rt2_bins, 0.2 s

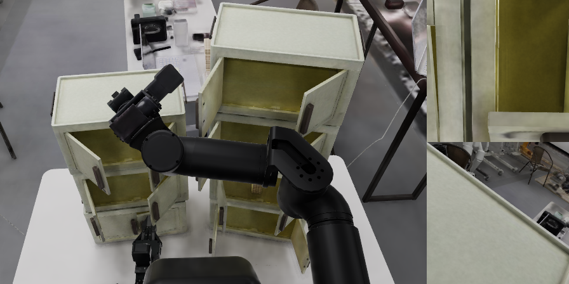R 595 185 572, 81 32 -50, -21 -63 -75, 0. L 532 157 142, 100 0 7, 0 -100 -1, 0. Camera -121 -9 1188, 69 -2 -72, -1 -100 2

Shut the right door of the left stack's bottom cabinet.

0 128 128 128 128 128 128 255 134 129 127 128 128 127 255
